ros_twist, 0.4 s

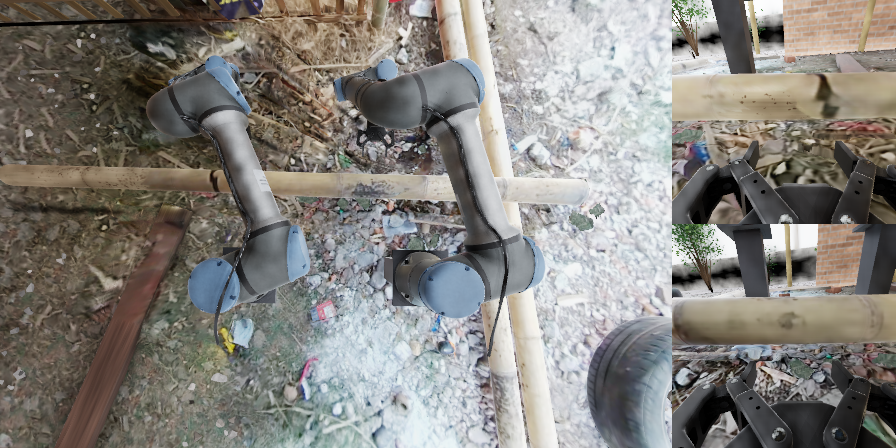R 448 -148 133, -98 3 -21, 5 100 -6, 88. L 477 435 115, -96 2 -28, 4 100 -5, 87. Camera 88 -20 1159, 9 2 -100, 1 -100 -2

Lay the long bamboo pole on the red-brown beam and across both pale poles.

right_twist: {linear: {x: -0.008, y: 0.002, z: -0.009}, angular: {x: 0.01, y: 0.04, z: 0.01}}
right_gripper: {position: 0.048}
left_twist: {linear: {x: -0.011, y: 0.001, z: -0.005}, angular: {x: 0.00, y: 0.02, z: 0.00}}
left_gripper: {position: 0.048}
